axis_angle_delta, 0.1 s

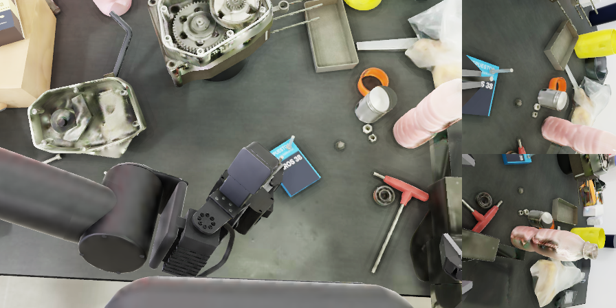R 256 -322 143, 78 24 -58, 28 -96 -3, 107. L 333 -41 82, 62 -50 -60, -63 -78 0, 6. Camera 148 14 778, 29 2 -96, 5 -100 0

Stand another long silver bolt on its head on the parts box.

left position: 0.3 -1.2 -1.3; rotation: -0.64 -0.77 -0.10 11.0; gripper: 0.0
